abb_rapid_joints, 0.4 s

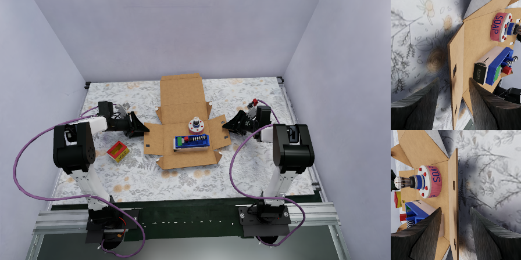R joints -3 108 47 22 -44 36, 404 -195 47, 60 65 -46, 4 -60 -80, 39. L joints 6 114 66 -17 51 -19, 394 208 42, 36 -74 -57, 4 -60 80, 39. Camera -144 -28 913, 53 -1 -85, -3 -100 -1
T_ROB_R: MoveAbsJ [-3.3,108.0,47.2,21.6,-43.8,35.5], vmax, fine, tool0;
T_ROB_R: g_MoveTo 39.1;
T_ROB_L: MoveAbsJ [6.1,114.1,66.4,-17.2,50.8,-18.5], vmax, fine, tool0;
T_ROB_L: g_MoveTo 39.5;

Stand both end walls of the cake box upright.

T_ROB_R: MoveAbsJ [-3.1,108.5,47.2,21.6,-43.2,36.0], vmax, fine, tool0;
T_ROB_R: g_MoveTo 40.0;
T_ROB_L: MoveAbsJ [6.1,114.1,65.9,-17.1,50.5,-18.6], vmax, fine, tool0;
T_ROB_L: g_MoveTo 40.0;
